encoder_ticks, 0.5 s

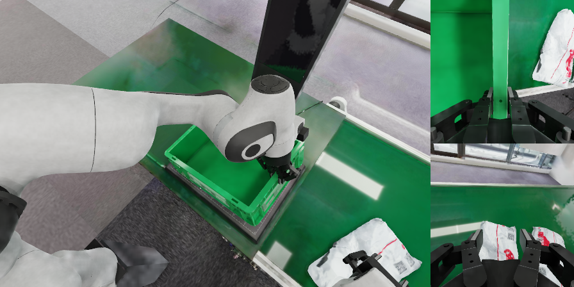R joints 33 -29 -45 -154 -120 147 55, 502 -371 299, 75 -44 -50, -36 -90 26, 52. L joints 17 17 -44 -110 -8 130 -63, 558 -57 264, -1 -33 -94, -3 -94 33, 16. Camera 278 -47 878, 36 29 -89, 62 -78 0
2418,1717,1541,296,681,3715,2672,52,2242,2239,1549,794,1960,3523,1327,16

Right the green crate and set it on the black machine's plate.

2418,1717,1541,296,681,3715,2672,52,2081,2346,1655,850,2168,3532,1137,0
